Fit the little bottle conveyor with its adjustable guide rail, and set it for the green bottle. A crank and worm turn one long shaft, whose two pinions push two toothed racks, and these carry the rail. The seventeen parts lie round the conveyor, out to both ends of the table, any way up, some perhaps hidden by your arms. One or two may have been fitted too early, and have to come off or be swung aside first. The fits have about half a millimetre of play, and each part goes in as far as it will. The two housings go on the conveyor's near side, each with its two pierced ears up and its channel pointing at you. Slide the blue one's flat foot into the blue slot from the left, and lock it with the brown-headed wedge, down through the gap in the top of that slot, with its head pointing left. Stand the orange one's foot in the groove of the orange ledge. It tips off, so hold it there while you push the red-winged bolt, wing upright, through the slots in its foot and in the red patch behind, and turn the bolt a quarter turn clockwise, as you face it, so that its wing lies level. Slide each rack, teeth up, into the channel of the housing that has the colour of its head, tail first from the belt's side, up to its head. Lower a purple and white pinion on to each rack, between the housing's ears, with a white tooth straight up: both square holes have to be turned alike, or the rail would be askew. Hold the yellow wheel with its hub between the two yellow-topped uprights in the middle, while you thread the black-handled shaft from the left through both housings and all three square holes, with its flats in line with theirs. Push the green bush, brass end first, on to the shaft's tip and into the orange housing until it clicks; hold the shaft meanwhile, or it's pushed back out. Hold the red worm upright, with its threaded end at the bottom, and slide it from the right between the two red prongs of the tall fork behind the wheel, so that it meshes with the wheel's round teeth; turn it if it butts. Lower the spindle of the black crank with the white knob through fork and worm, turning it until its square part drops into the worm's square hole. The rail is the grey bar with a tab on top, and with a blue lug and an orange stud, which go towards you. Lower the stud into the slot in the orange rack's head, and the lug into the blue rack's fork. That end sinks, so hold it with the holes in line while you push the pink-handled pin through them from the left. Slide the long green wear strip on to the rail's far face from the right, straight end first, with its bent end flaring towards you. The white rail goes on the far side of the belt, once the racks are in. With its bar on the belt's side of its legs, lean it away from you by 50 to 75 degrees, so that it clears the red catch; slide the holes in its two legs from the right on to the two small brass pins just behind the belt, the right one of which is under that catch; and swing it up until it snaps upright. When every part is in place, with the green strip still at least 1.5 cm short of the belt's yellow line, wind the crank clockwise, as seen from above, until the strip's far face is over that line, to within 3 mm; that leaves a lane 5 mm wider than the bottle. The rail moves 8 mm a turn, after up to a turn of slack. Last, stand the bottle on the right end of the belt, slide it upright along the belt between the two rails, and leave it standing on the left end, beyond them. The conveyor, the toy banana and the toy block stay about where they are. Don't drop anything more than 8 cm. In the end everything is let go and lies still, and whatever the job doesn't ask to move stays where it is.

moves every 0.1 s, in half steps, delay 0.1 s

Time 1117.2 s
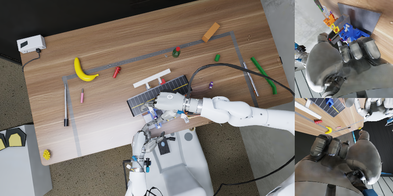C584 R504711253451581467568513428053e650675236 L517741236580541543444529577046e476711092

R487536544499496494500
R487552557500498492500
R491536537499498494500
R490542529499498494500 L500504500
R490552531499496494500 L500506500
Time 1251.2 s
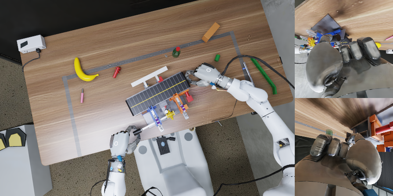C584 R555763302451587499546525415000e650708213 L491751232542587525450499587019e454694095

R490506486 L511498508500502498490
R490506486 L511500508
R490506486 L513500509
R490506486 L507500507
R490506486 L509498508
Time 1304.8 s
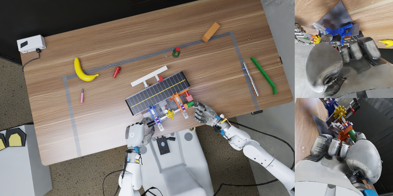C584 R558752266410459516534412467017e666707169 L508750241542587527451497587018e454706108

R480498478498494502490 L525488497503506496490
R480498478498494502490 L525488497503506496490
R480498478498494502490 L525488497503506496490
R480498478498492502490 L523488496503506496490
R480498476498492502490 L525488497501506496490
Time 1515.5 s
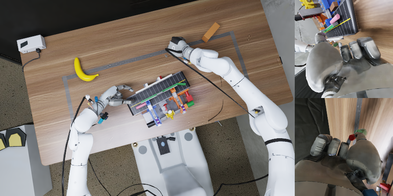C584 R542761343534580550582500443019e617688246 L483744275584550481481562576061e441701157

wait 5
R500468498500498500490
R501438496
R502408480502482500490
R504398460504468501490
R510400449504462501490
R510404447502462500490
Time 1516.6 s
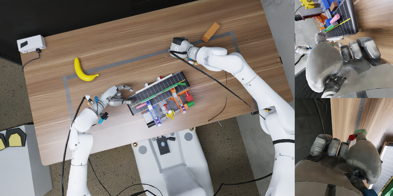C584 R542743334524580555592500460019e625682247 L483744275584550481481562576061e441701157

R508416447502460500490
R508424449502460500490
R510444447502462500490
R510456449502462500490
R509476445502462500490
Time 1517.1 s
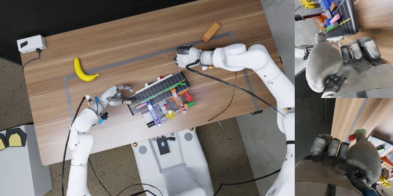C584 R544728318502581559600501495019e634673246 L483744275584550481481562576061e441701157

R509486445502462500490
R506504446500466500490
R504512456500474500490
R503514464500478498490e515484495
R504512476500486498490e513480498
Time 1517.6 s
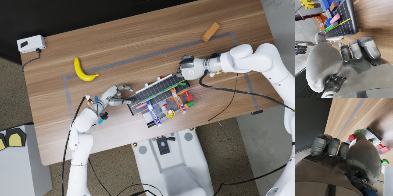C584 R544728307486581558598502520019e637671245 L483744275584550481481562576061e441701157

R504514489
R501516496
R499520494
R501520494
R501518496
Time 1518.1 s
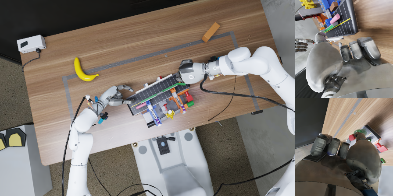C584 R544731304484580557597502524019e639669245 L483744275584550481481562576061e441701157

R501518496e504494499
R501518496e504492499
R503512496
hold
hold
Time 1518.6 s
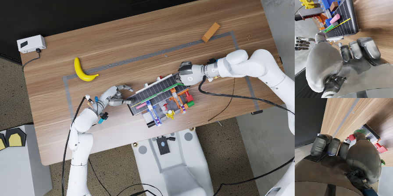C584 R544735303485581557597501524019e640669244 L483744275584550481481562576061e441701157

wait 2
R500504500
R500508500
R500512498500498502490
R501514496
R501514496
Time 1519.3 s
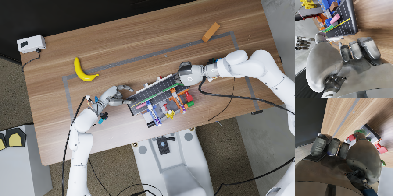C584 R544736303483580557597502525019e640670244 L483744275584550481481562576061e441701157

R500514498
R500510498
R500506498
hold
hold
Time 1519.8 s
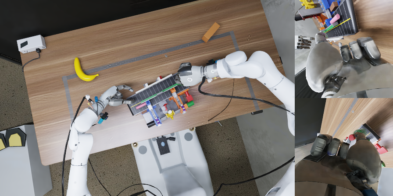C584 R544738303483580557597502525019e640671244 L483744275584550481481562576061e441701156

hold
R493502497 L477490483
R485502491 L453480467
R487500491 L459488472
R483500491 L457494467
R481498492 L453486460
R481498490 L459490472
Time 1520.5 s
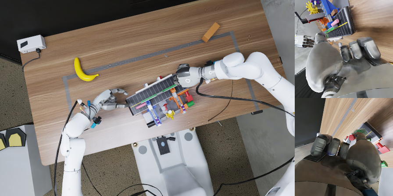C584 R542738301484580557597502525019e640671244 L475739269585549481482561577061e438698152

R481496490 L457496469
R480498490 L450488462
R483498491 L454490473
R483498491 L455494469
R480498490 L453488460
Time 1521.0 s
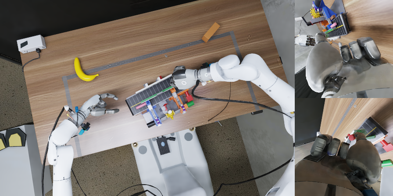C584 R538738299484580557597502525019e638672245 L464735261585549481482561577061e435692146

R481496490 L457492471
R483498491 L457496469
R483498493 L458488465
R481498490 L456490473
R485496493 L466496475
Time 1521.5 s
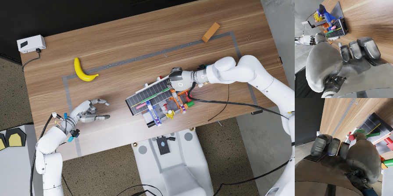C584 R534738297484580557597502525019e637673245 L455731255585550481481561577061e433688142

R487498493 L470494476
R487498493 L471492480e502504490
R489498494 L477496483e503508494
R491496496 L486500487
R493496497 L488502488
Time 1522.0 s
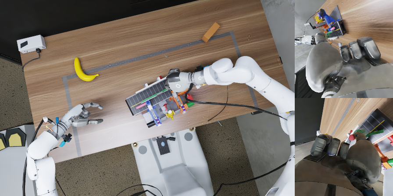C584 R532738296484581557597502525019e636673246 L448729250584550481481561577061e433687140

R494498497 L491500492
R491498496 L494500497
R487498493
R483496491
R487498493
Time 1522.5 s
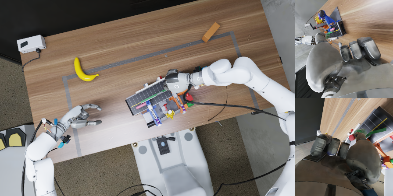C584 R530738295484580557597502525019e635674246 L447729250584550481481562576061e433687139

R493498497
R496498499 Le504510501
Le504510501
hold
L502504498
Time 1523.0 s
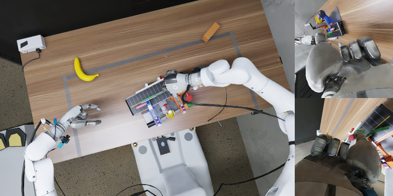C584 R529738294483580557597502525019e634674246 L447728250584550481481561577061e433688139

hold
hold
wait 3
R491502494
R481504490
R470504484
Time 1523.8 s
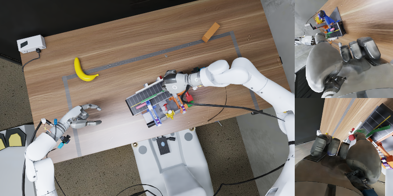C584 R527738294484580557597502525019e633674246 L447729249584550481481562576061e434688139

R469502480
R467502480
R469504480
R471504480
R477504483
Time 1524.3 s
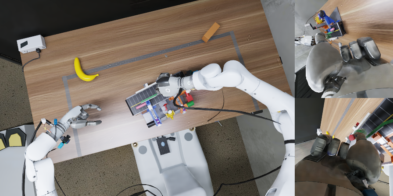C584 R520738290483580557597502525019e630675247 L447729249584550481481562576061e434688139

R480504486
R490504490
R490504490
R489504492
R486504489
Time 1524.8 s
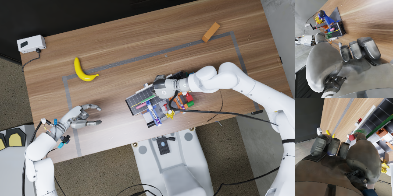C584 R516738288483580557597502525019e628676248 L447729249584550481481562576061e434688139

R486504489
R490504490
R495504493
R499504496
R498502498
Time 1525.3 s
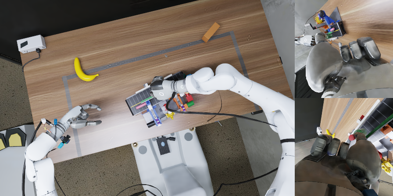C584 R514738287483580557597502525019e626677248 L447729249584550481481562576061e434688139

hold
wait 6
R485502491
R470502484
R460500476
R460502474
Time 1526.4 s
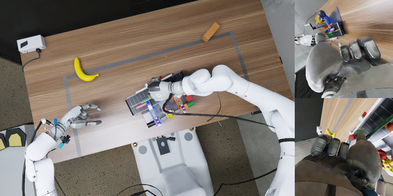C584 R510738285483580557597502525019e623678249 L447729249584550481481562576061e434688139

R458502476
R458502474
R458502474
R460502476
R460502476
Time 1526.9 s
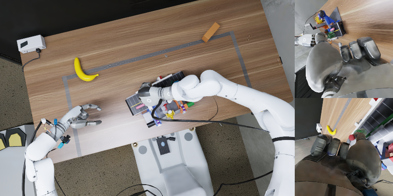C584 R501738280483580557597502525019e617679250 L447729249584550481481562576061e434688139

R460502476
R460502476
R461502478
R474500485
R478500488
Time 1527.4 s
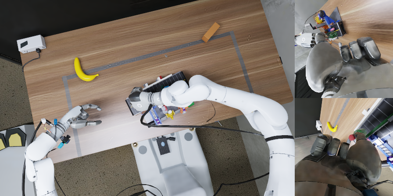C584 R491738274483580557597502525019e610680250 L447729249584550481481562576061e434688139

R480500490
R478500488
R483500491
R485500493
R487500493
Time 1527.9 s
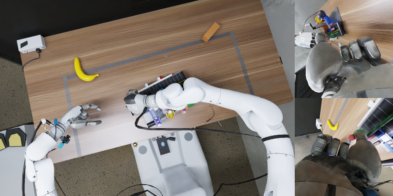C584 R486738272483580557597502525019e606681250 L447729249584550481481562576061e434688139

R487500493
R487500493
R489500494
R493500497
hold
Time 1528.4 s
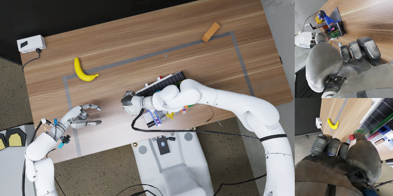C584 R484738270483580557597502525019e604681250 L447729249584550481481562576061e434688139

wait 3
R500500498
hold
R501500496500500500527
R501502496500498500527
R501502496500498500521
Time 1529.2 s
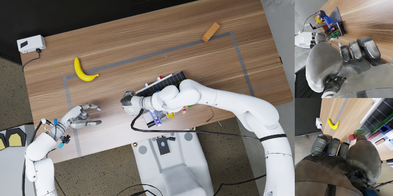C584 R483738270483580557597502525029e603681250 L447729249584550481481562576061e434688139

R500502498500500500505
hold
hold
R502504498
R506486491
R507468483
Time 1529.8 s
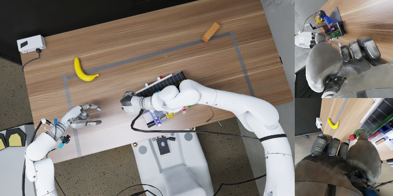C584 R484738269484580557597502525041e605680250 L447729249584550481481562576061e434688139

R521444488
R535432500
R546428515
R551430522
R554430525
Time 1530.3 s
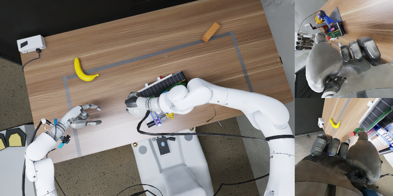C584 R491725268483581556597503525041e610676251 L447729249584550481481562576061e434688139

R554430527
R533456519
R512482510
hold
hold
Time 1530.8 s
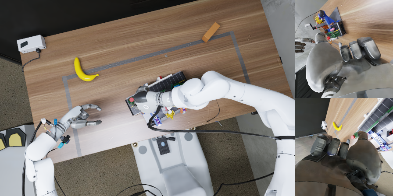C584 R498714272483580557597503525041e616670252 L447729249584550481481562576061e434688139

hold
hold
hold
hold
hold
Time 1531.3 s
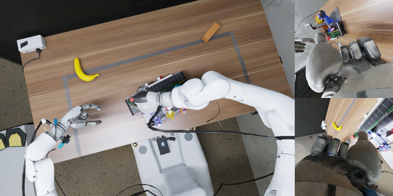C584 R499714272483580557597503525041e617670252 L447729249584550481481562576061e434688139

hold
hold
hold
hold
hold
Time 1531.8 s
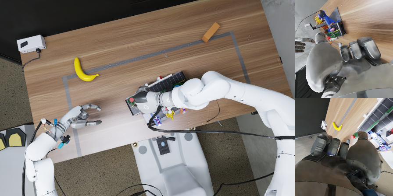C584 R499714272483580557597503525041e617670252 L447729249584550481481562576061e434688139

done
